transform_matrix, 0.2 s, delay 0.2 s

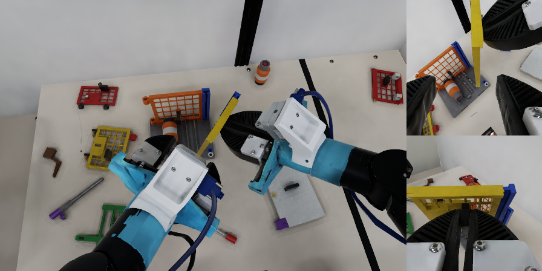R 326 -95 250, 59 71 -39, 78 -62 5, 8. L 278 -18 258, 72 -41 -55, -62 -74 -26, 61. Camera 119 -21 686, 41 -5 -91, -13 -99 0
right matrix: 0.201 0.785 0.586 0.326 0.334 -0.618 0.712 -0.095 0.921 0.053 -0.386 0.250; gripper: 0.008
left matrix: 0.304 -0.622 0.722 0.278 -0.531 -0.739 -0.414 -0.018 0.791 -0.257 -0.555 0.258; gripper: 0.061

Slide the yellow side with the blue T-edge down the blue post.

right matrix: 0.228 0.765 0.602 0.330 0.256 -0.644 0.721 -0.090 0.939 -0.010 -0.343 0.260; gripper: 0.000
left matrix: 0.302 -0.623 0.722 0.278 -0.531 -0.739 -0.415 -0.018 0.792 -0.258 -0.554 0.258
